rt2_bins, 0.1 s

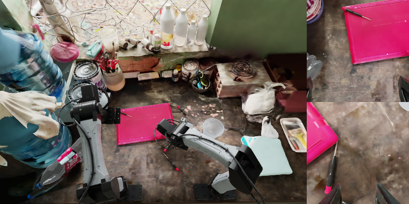R 226 -74 129, 33 -20 -92, -48 -88 2, 37. L 273 271 310, 43 -1 -90, -2 -100 0, 98. Camera -115 49 984, 57 2 -82, -1 -100 -3

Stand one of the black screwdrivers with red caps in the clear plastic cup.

0 127 134 123 128 127 122 161 128 128 128 128 128 128 0
